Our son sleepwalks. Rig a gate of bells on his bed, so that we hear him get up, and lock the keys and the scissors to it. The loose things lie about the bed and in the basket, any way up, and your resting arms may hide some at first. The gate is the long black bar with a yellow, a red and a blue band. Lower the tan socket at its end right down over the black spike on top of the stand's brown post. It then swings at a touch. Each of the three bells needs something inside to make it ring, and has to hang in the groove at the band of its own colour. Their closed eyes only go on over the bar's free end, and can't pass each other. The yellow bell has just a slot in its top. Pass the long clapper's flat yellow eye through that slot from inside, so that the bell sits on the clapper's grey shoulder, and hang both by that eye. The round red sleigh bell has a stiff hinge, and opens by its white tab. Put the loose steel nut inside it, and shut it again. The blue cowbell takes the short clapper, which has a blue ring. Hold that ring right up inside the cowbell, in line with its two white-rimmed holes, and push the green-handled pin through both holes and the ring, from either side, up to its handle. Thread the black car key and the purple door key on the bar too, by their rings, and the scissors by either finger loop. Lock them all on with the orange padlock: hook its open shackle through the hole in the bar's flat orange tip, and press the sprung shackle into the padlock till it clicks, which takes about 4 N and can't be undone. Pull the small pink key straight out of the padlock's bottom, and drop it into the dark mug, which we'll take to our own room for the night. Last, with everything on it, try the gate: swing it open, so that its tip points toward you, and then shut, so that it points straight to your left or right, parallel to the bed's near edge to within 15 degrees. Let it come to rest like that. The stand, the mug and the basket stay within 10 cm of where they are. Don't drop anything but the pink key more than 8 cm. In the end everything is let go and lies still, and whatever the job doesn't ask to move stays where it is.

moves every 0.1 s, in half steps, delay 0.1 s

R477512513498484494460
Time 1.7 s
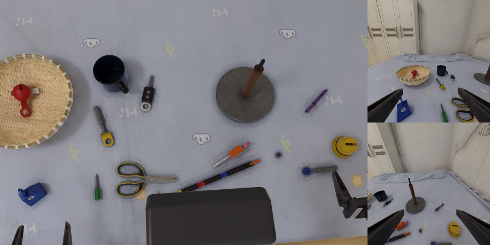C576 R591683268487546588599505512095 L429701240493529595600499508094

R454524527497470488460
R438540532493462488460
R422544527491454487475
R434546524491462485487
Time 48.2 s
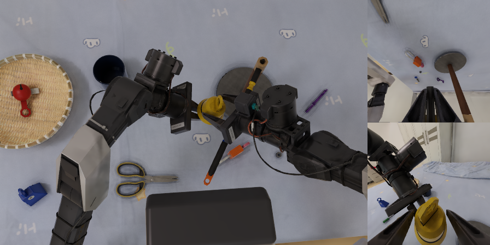C576 R519693305430553548564518574059 L517709304571571497503501600011

hold
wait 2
R521484485
R542468470
R544460473
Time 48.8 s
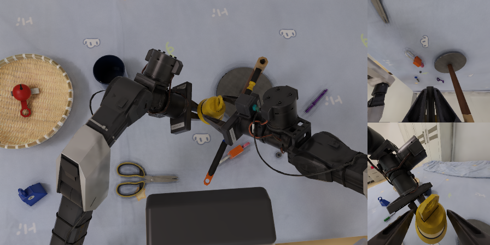C576 R522693302430555546564519574060 L517709304571571497503501600011

R545450491512490495500 L505496518514498505490
R544454503517478485500 L510492537528494508490
R545450513519476481500 L517484547536492506490
R541444517519476483500 L515480547536492506490
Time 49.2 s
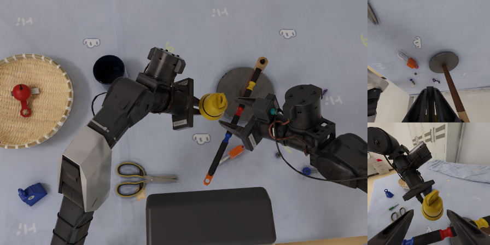C576 R529686301429557541554506584060 L519708310568573510500486599011

R531448520517474483500 L511474545534490506490
R524450526517474483500 L511470547534488506490
R510466527515476483500 L510466541530488504490
R503482524511482485500 L508468533524490503490
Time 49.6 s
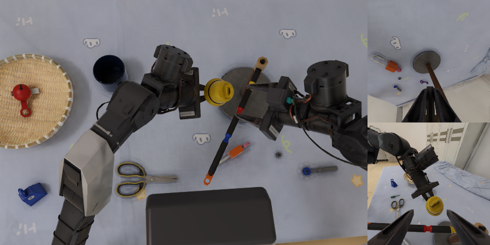C576 R534677303429560536538491592060 L520704318563572529494467594011

R499490518507484488500 L504472526520492503490
R499496512504490492500 L505482518514494501490
R499496514509484489500 L504494508506496500490
R497494512513476483500 L500496502
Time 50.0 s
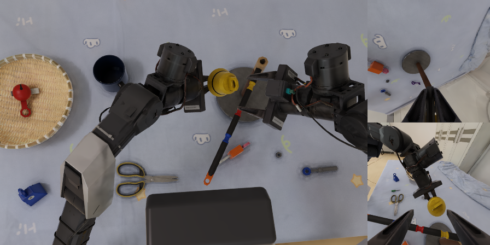C576 R534675306430565531524481595060 L521700322560569541490456589011

R497494514509486491500
R499498512511484491500
R504498506515474487500
R503492510519472485500
